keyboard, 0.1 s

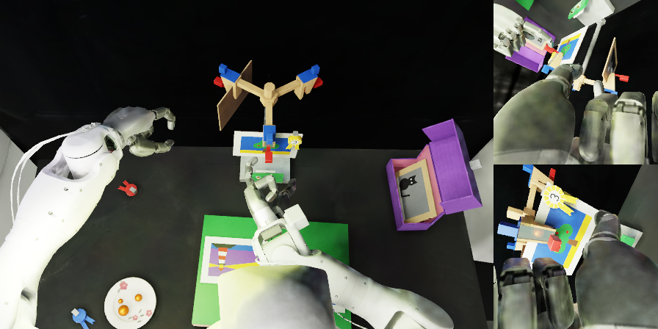R 67 983 477, 46 3 89, 86 26 -45, 92, tips -62 -45 199, -60 -152 199, -22 -77 99, -1 -79 92, 17 -86 81. L -182 891 521, 51 84 15, -6 -14 99, 27, tips -45 80 195, -44 115 196, -20 76 100, 0 78 94, 19 84 83. Camera 1232, 0 90 45, 100 1 0

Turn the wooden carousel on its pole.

R> z3
